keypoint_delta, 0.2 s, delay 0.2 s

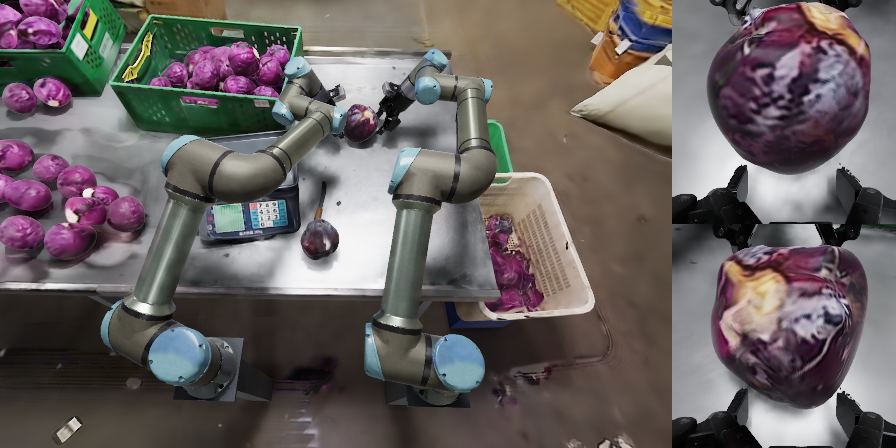R 153 991 971, -53 85 -6, -11 0 99, 74. L 17 990 952, 46 89 5, 11 0 -99, 74. Camera 1032, 0 87 48, 100 0 0

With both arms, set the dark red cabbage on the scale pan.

R521482503501501499502501499 L482480498499500504500500495
